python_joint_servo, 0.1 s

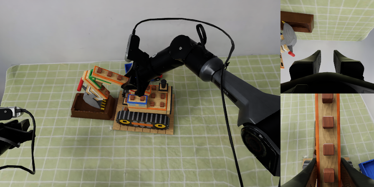R joints 29 118 -102 45 54 -70, 387 72 195, 9 72 -69, 99 -11 2, 31. L joints 43 51 -29 -49 41 66, 247 364 198, 76 3 -65, -5 100 -1, 24. Camera 13 -3 711, 54 5 -84, 1 -100 -5
right.servo_j([0.508, 2.062, -1.788, 0.792, 0.945, -1.213])
right.gripper.move(0.031)
left.servo_j([0.752, 0.892, -0.509, -0.859, 0.723, 1.144])
left.gripper.move(0.024)

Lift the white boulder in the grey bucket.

right.servo_j([0.509, 2.063, -1.786, 0.780, 0.946, -1.209])
right.gripper.move(0.027)
